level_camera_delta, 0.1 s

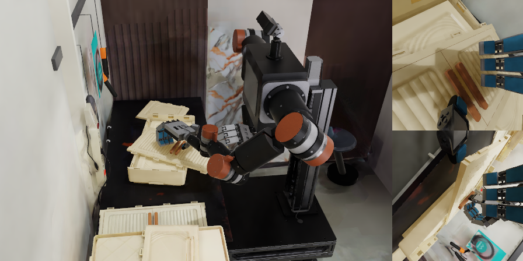R 127 1238 1640, -85 53 7, 53 84 13, 51, tips -99 -60 140, -109 -125 141, -82 -141 138, -55 -156 134. L -94 1211 1645, -19 98 -3, -91 -17 38, 44, tips -100 63 137, -103 122 138, -76 136 136, -45 145 129. Camera 1322, 0 56 83, 100 0 0

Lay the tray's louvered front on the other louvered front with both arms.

R498500499500500500503t500500500i500500500m500500500r500500500 L500503500500500500502t500499500i500500500m500500500r500500500
